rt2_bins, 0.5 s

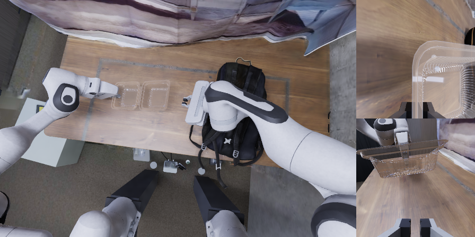R 550 9 129, 9 85 -53, 98 -16 -10, 10. L 555 347 70, 0 -72 -70, 0 -70 72, 2. Camera 356 18 883, 15 2 -99, 12 -99 0

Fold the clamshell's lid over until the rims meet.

0 128 181 114 144 106 159 222 128 128 128 128 128 128 255
